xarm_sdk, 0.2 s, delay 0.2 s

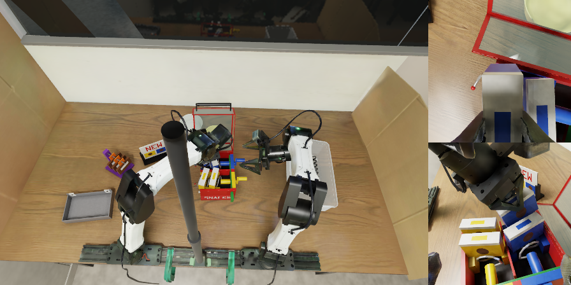R 323 -148 248, 7 93 -35, 97 -15 -20, 92. L 359 6 173, 43 10 -90, 33 -94 6, 24. Camera -112 -36 1008, 54 0 -84, 3 -100 2
right.set_servo_cartesian([322.9, -147.5, 247.6, -150.6, -66.1, 54.1])
right.set_gripper_position(839)
left.set_servo_cartesian([358.5, 5.5, 172.8, 176.4, -25.9, 21.0])
left.set_gripper_position(222)

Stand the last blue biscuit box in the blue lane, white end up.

right.set_servo_cartesian([322.9, -147.5, 247.7, -150.5, -66.1, 54.0])
right.set_gripper_position(846)
left.set_servo_cartesian([359.7, 6.7, 169.1, 176.8, -25.5, 21.1])
left.set_gripper_position(0)
